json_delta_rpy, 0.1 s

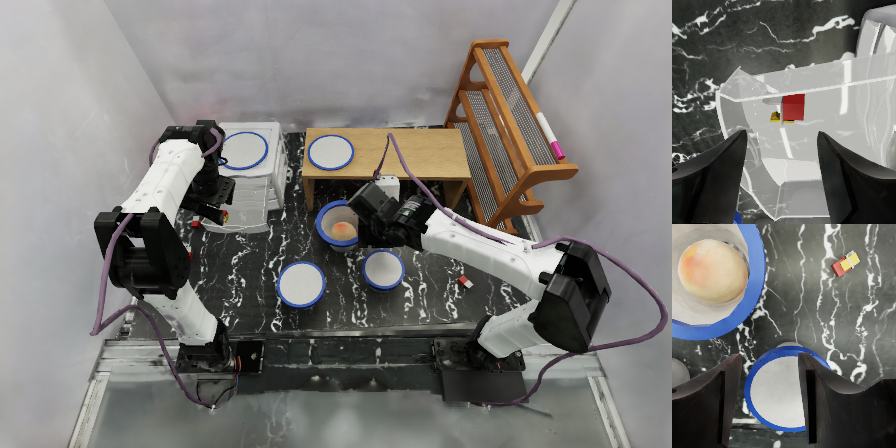R 250 -71 148, 57 7 -82, 4 -100 -5, 46. L 330 316 155, 4 32 -95, 99 -17 -2, 54. Camera -122 11 846, 51 2 -86, 0 -100 -2

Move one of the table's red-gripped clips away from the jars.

{"right": {"position": {"x": 17.1, "y": -11.2, "z": -0.2}, "rotation": {"roll": 0.5, "pitch": -0.4, "yaw": -6.8}, "grip": 0.51}, "left": {"position": {"x": 0.1, "y": 0.2, "z": 0.4}, "rotation": {"roll": -0.2, "pitch": -0.1, "yaw": 0.1}, "grip": 0.59}}
